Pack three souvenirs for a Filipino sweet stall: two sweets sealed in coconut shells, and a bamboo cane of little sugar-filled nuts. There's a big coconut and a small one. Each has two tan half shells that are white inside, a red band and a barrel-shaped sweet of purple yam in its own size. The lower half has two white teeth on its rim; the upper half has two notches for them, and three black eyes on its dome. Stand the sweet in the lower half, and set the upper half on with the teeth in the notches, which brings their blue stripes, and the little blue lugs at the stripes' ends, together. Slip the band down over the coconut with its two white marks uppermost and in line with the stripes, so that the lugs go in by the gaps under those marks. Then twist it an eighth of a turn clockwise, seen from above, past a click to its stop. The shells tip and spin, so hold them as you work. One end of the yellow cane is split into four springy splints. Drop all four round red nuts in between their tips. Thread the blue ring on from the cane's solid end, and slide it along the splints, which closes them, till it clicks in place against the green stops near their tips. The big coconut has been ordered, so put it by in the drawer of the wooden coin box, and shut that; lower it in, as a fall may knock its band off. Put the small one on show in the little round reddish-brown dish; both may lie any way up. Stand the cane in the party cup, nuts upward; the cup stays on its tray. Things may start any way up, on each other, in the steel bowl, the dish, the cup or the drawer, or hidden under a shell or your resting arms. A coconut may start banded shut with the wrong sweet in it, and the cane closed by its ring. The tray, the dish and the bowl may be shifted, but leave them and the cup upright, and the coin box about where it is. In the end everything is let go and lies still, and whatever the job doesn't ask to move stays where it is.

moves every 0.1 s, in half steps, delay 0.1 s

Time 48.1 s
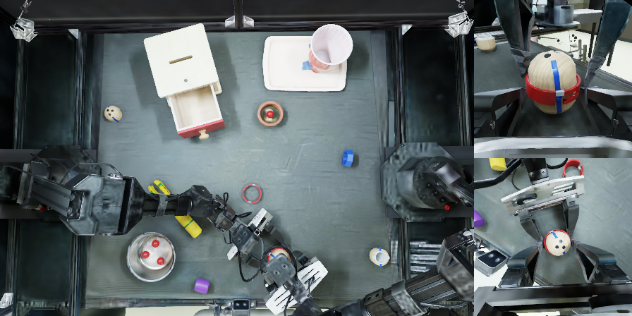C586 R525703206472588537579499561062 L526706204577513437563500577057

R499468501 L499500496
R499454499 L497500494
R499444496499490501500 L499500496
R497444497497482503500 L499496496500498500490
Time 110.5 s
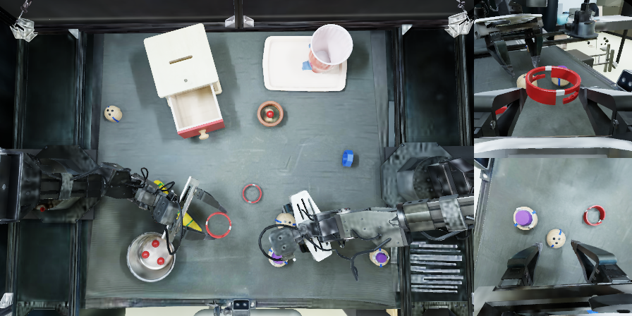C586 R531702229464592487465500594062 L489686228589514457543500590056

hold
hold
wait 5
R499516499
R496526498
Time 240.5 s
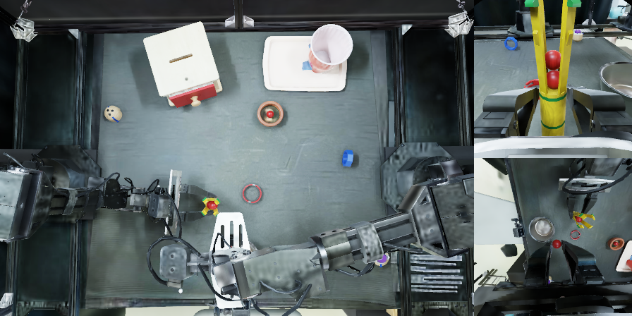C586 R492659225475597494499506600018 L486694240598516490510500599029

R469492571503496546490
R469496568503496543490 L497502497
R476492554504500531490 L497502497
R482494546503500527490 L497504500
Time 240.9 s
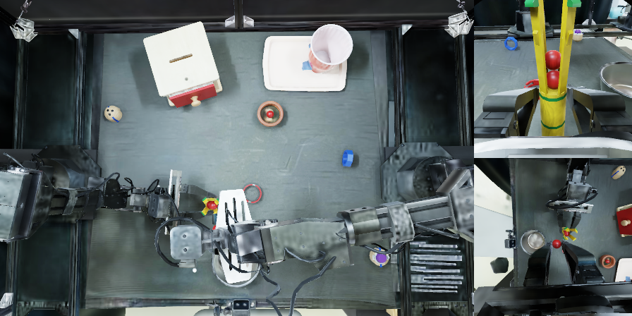C586 R488660234454588494494503600018 L486694240598516490510500599029

R483494544503500527490 L499502499
R483492542501500526490 L497502497
R486492542502502520490 L497502497
R488498532501502513490 L497504497
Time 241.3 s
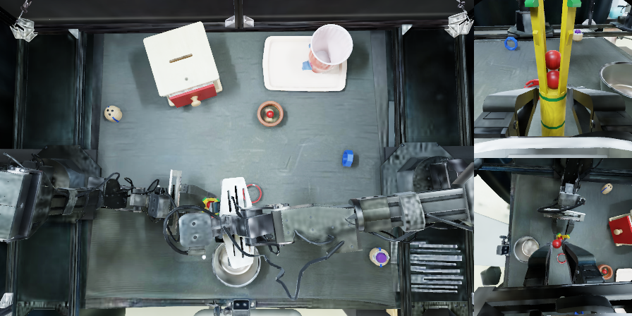C586 R485662239443582494491501600018 L486694240598516490510500599029

R493500522500502508490 L497502497
R495504518501502507490 L497502497
R496506520501502507490 L497504500
R496504520500504506490 L497504500
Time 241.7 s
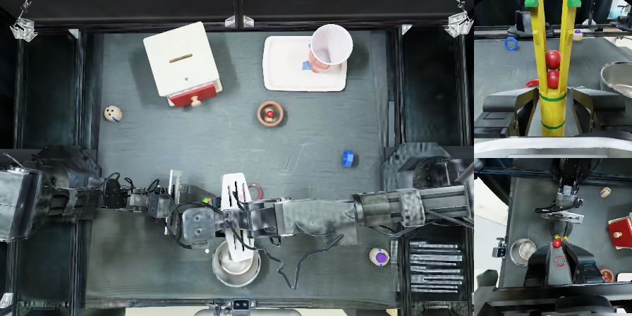C586 R485664239440580493490500599018 L486694240598516490510500599029

R495498521500504506490 L497502497
R496494520 L497504497
R498492518
R496492517 L497502497
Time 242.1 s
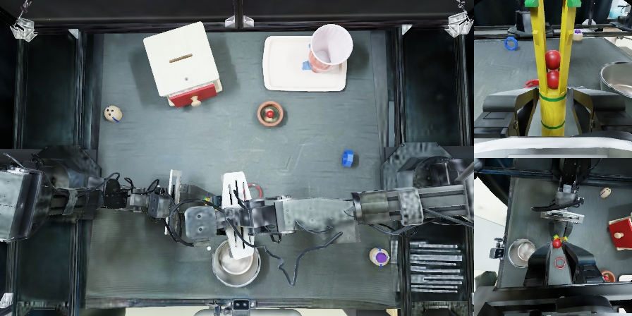C586 R485666240440579493490500599018 L486694240598516490510500599029

R498490515 L497502497
R496490514
R498492510 L496504498
R498496504 L497504497
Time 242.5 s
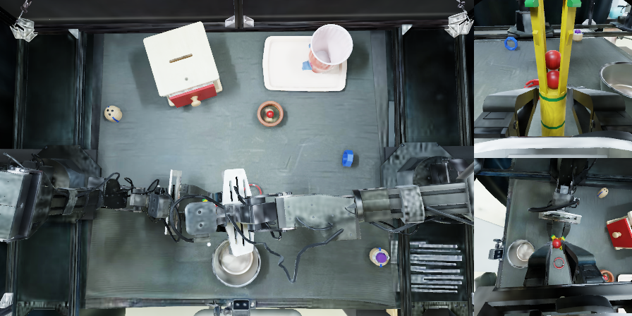C586 R485665242439579494491500600018 L486694240598516490510500599029

R499496501
L497504500
L497502497
L497504497
L497502497
L497504497
R499498499500500500517 L497504497
R499498501500500500517 L497502497
R499498501500500500513
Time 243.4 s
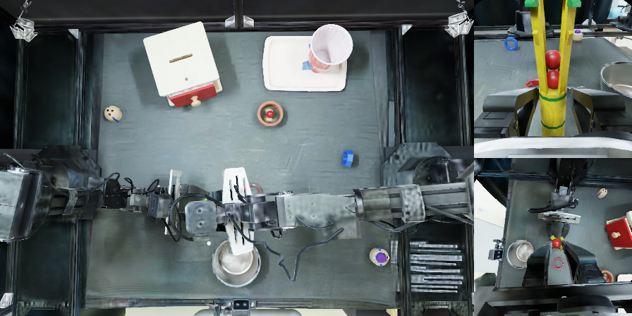C586 R484665242439579494491500600032 L486694240598516490510500599029

L497502497
L497504497
L497504500
L497504497
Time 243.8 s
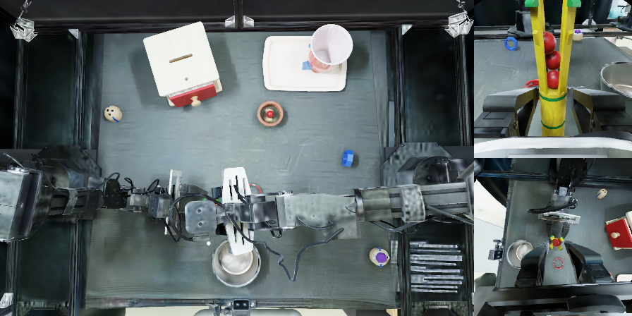C586 R484664242439579494491500600033 L486694240598516490510500599029

R503490503500502500500 L497502497
R505478506499504499500 L497504500
R521476532499514496500 L497502497
R534478556497524494500 L497504497
R540484569497528494500 L497504497
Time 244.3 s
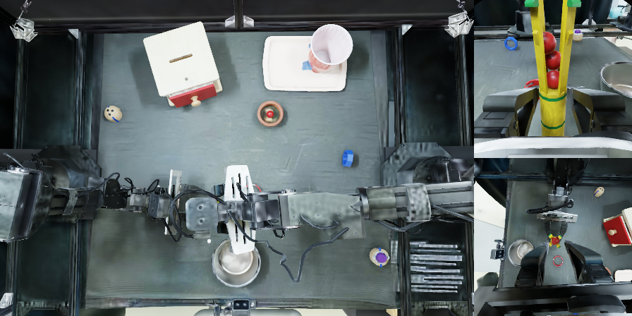C586 R487660246439580498498502600033 L486694240598516490510500599029

R546496569498530491500 L497502497
R551502569498530489500 L497504497
R549502566498530489500 L496504498
R550512571498530489500 L497504497
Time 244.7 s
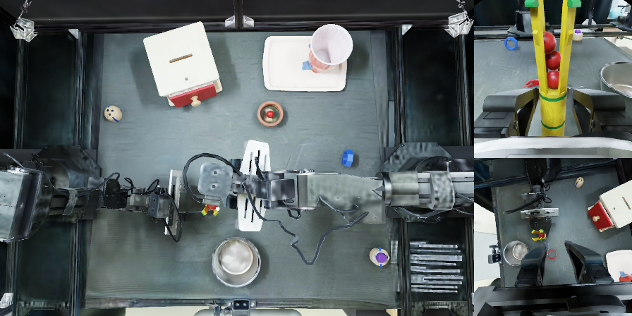C586 R494657258443582507517503598033 L486694240598516490510500599029

R550518571499530490500 L496504498
R545522562499526490500 L497502497
R545536559498526491500 L497504497
R543550558496526490500 L497504497
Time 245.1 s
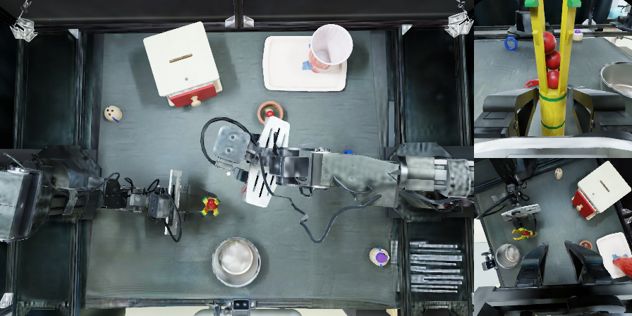C586 R502658270448584516534503594033 L486694240598516490510500599029

R541552555498524491500 L497504497
R536562549498522491500 L497506497
R533570543499520493500 L497502497
R532578544498520491500 L496504498
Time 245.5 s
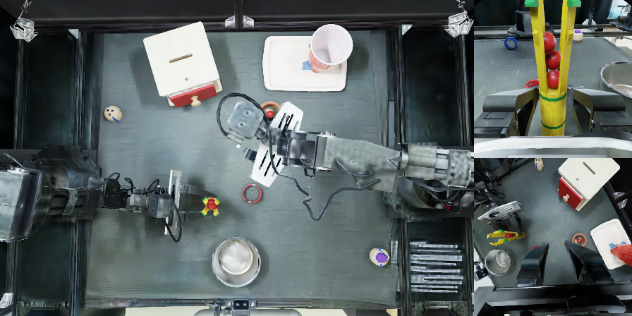C586 R507666278453586521547504588033 L486694240598516490510500599029

R524560532499512493500 L497502497
R525566531499512493500 L497502497
R528578534498516491500 L497504500
R532588541498520489500 L497504497
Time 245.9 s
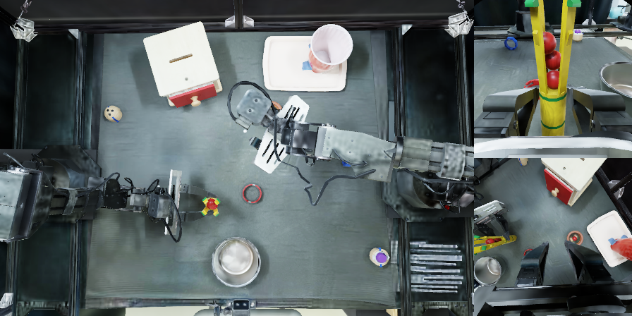C586 R511674285456587525555504584033 L486694240598516490510500599029

R525572531499514490500 L497502497
R529572530499512490500 L497504497
R531578534498514491500 L497502497
R535586539496518490500
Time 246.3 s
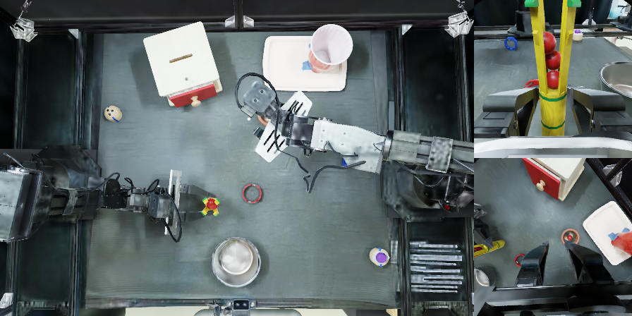C586 R515684291461588528562503578033 L486694240598516490510500599029

R529570530498514491500 L497502497
R528566523499510490500
R524560518498510491500 L497504497
R524556518498510491500 L497504497
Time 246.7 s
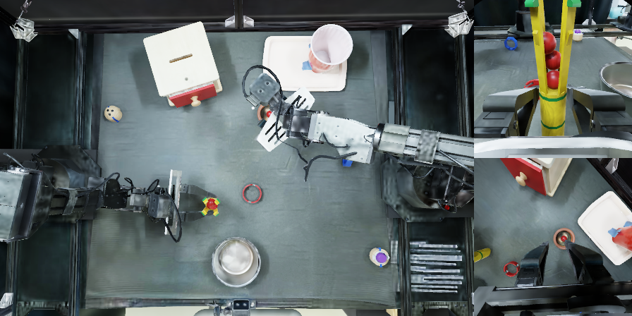C586 R518692296465588531569502573033 L486694240598516490510500599029

R522552515498508491500 L497502497
R522546513498506491500 L497502497
R521542508498504491500 L497502497
R518538505497504494500
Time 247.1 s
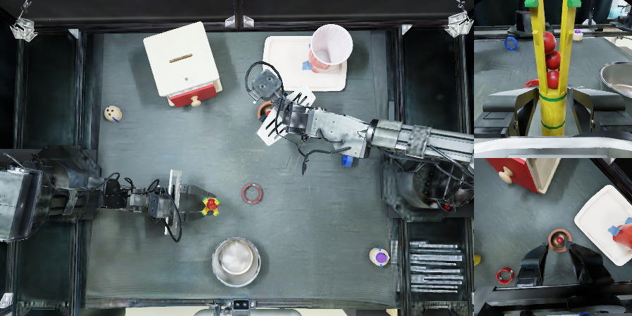C586 R520696299467589531572501570033 L486694240598516490510500599029

R518538505497504494500
R518538505499504493500
R520538504498504491500
R518534500498504491500 L497504497
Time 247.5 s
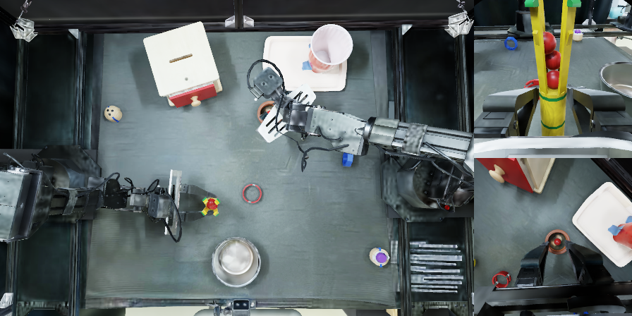C586 R520698300468589532573501568033 L486694240598516490510500599029

R517530498499502493500 L496504498
R516524497497500494500 L497502497
R513524496497500494500 L497502497
R514524495497500494500
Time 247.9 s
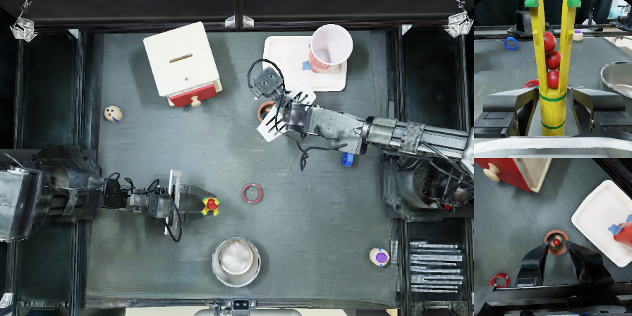C586 R521699301469589532574501567033 L486694240598516490510500599029

R514522495497500494500
R510518496 L497504497
R507512499 L497504497
R503506500
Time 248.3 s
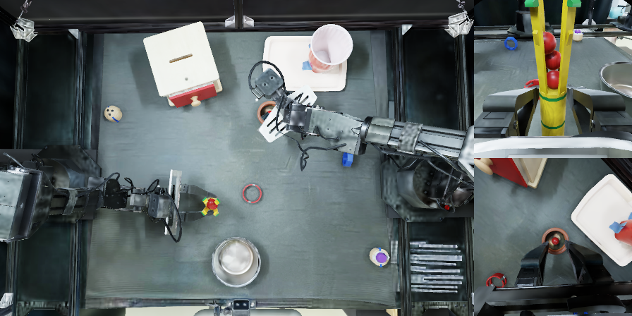C586 R522701300471590531574500567033 L486694240598516490510500599029

R503502500 L496504498
L497502497
L499502496
hold
L497504497
R496510498500500500493 L497504500
R493518498500500500493 L497504497
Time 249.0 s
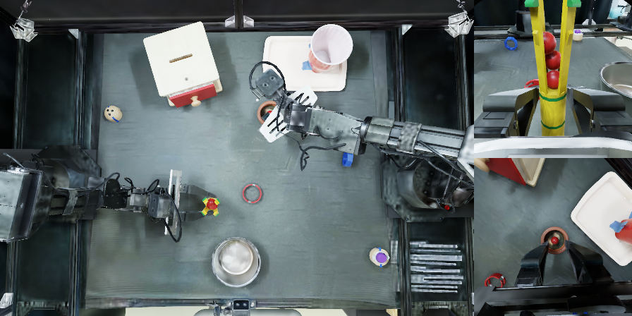C586 R522702300471591531574500567031 L486694240598516490510500599029

R492522497
R492520494 L497502497
R495518494 L497504497
R496516496 L497502497
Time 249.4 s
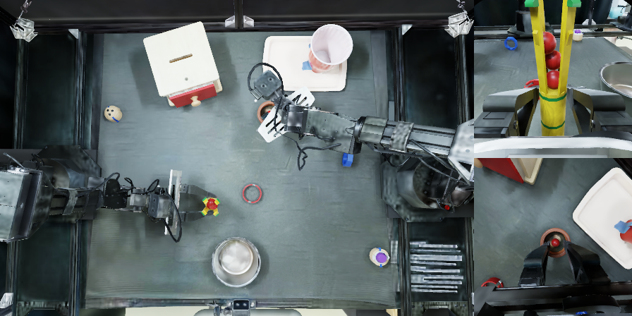C586 R522706301472591531575500567027 L486694240598516490510500599029

R495516497 L496504498
R496516496 L497504497
R499514496 L497504497
R502510493 L496504498
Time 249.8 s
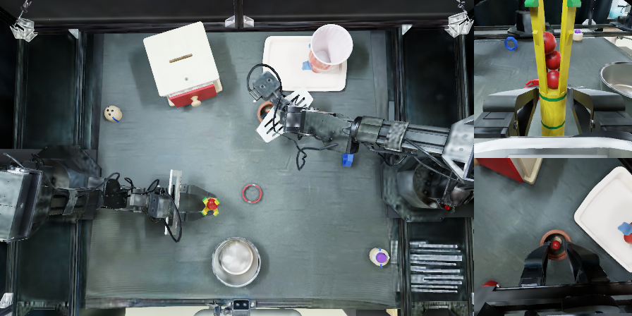C586 R521707301471590532574500567025 L486694240598516490510500599029

R502510490 L499502496
R502508490
R503508492
R503508492 L497504497
R502508493 L497502497
R502508493
R502506493 L497504500
R500506492 L497504497
R503506492 L497504497
R500506492
R502506493 L497502497
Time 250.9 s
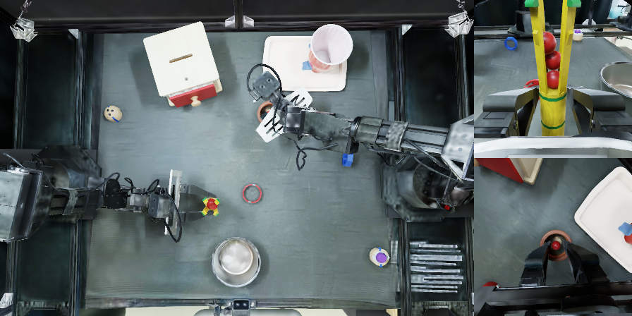C586 R521707301471590532574500567025 L486694240598516490510500599029

R502508493 L497504497
R502506493 L497502497
R503508492 L497502497
R500504494 L497502497
R502506493 L497504500
R502506493499498499474 L497504497
R502506493499498499474 L497504497
R500502494500498500484 L496504498
R500500497500498500484 L497504497
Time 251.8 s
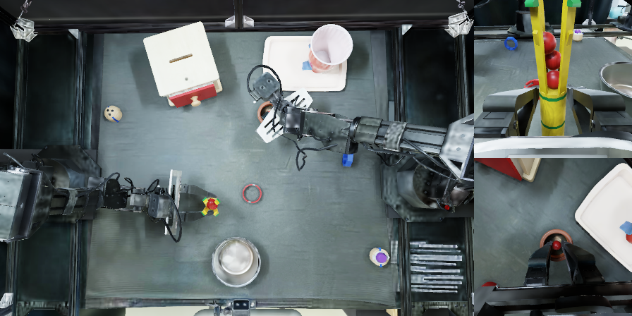C586 R521708301471590532574500567017 L486694240598516490510500599029

R499500496500498500484 L497502497
R500500500 L497502497
L497502497
L499502496
L497504500
L497504497
hold
L497504497
L497504497
L497504497
L497504497
L496504498
L497504497
hold
L497504497
L497504497
L497502497
L496504498
hold
L497502497
L497504497
hold
L497502497
hold
L497504500
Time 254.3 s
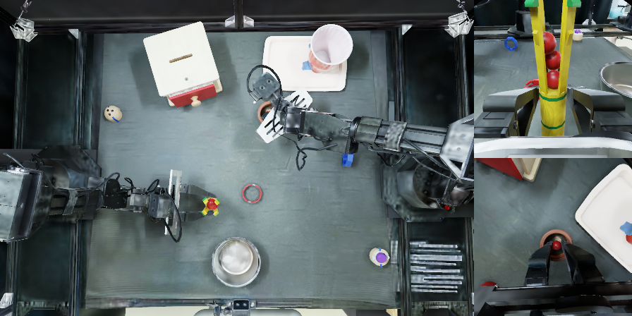C586 R521708301471590531574500567017 L486694240598516490510500599029

L497502497
R499460499 L497502497
R500424497 L496504498
R483390481503492506490
R460370464505482512490 L497502497
R448368445505474514490 L497504497
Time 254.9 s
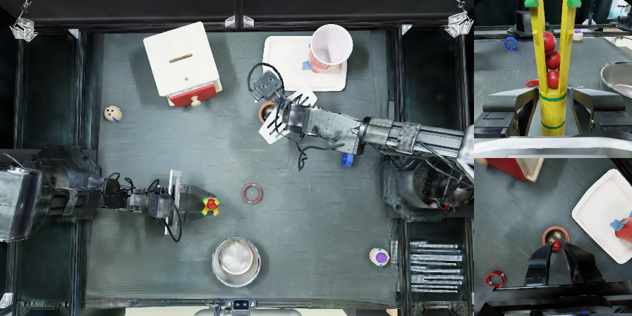C586 R521697297472591529571499571017 L486694240598516490510500599029

R444370435505470514490 L497504497
R443370433505470517490 L497502497
R444370432505470517490 L497504500
R444370432506468516490 L497502497
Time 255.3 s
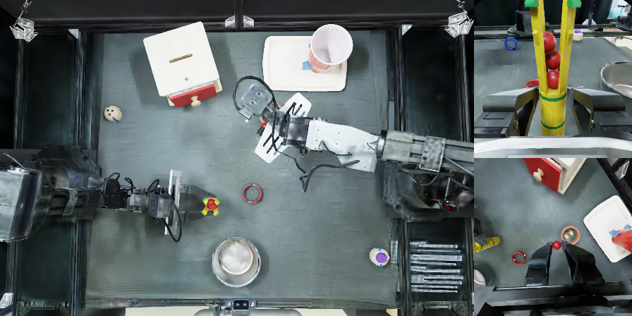C586 R513680285463590524556501583017 L486694240598516490510500599029

R446368430506468516490 L497502497
R445384426503468516490 L497504497
R442396423505466517490 L497504497
R443422425505466517490 L497504497
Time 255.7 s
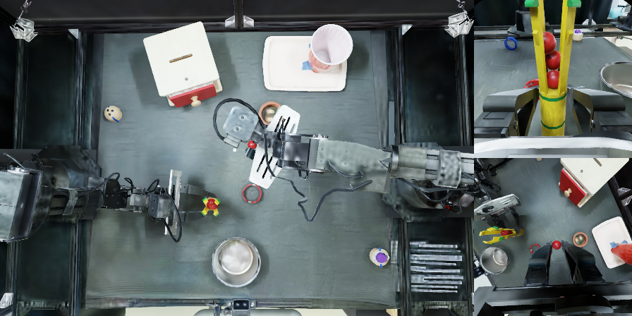C586 R504664272454587517538502593017 L486694240598516490510500599029

R446444428505468517490
R454462442502474514490 L497504497
R451472439502474514490 L497504497
R450480438502472514490
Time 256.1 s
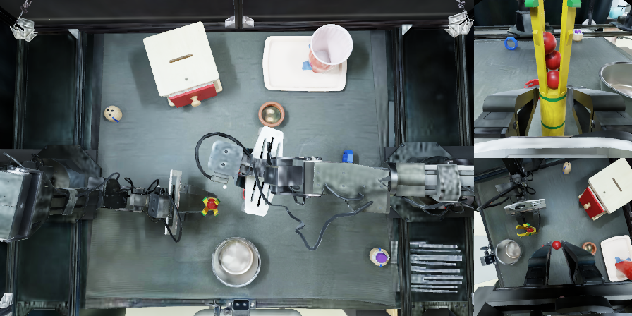C586 R497661261447585509520502598017 L486694240598516490510500599029

R448482436503472516490 L497504500
R451482436502474514490 L496504498
R455480446502476514490
R460478452502480514490 L497502497
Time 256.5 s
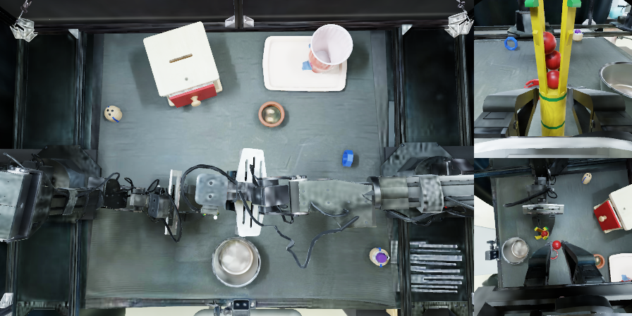C586 R490663250443582501503501600017 L486694240598516490510500599029

R465478464501486513490
R469476471501488510490 L497504497
R477474480501492510490 L497502497
R481478488501494510490 L497502497
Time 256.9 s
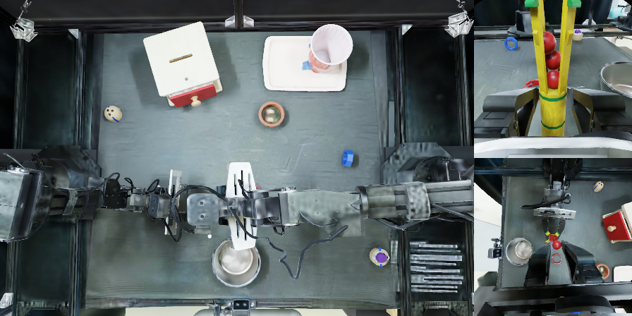C586 R487664244442581497495501600017 L486694240598516490510500599029

R483484493501496510490 L497504500
R485486492500496508490 L497502497
R486490494501498507490
R489494494500498506490 L496504498
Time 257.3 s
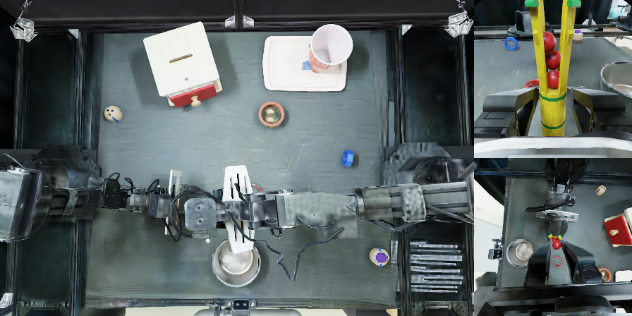C586 R485665243440580495493500600017 L486694240598516490510500599029

R491496492500496506490 L497504497
R492492497500498506490 L497504497
R495488497500498506490 L497502497
R496484498 L496504498
